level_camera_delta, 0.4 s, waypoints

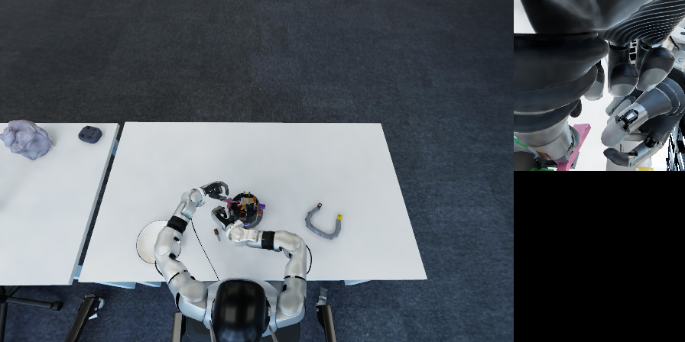R -101 979 356, 24 68 70, -97 18 15, 17, tips -41 78 127, -38 109 127, -32 75 77, -47 78 73, -57 81 60. L -103 962 404, 80 52 -29, 20 21 96, 12, tips 15 83 128, 12 108 127, 14 81 76, 29 84 75, 42 84 66. Camera 1121, 2 88 48, 100 -2 0

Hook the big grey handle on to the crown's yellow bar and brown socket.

R518477500498507508504i500500500m500500500 L476446507536471476504t500500500i500500500l500500500
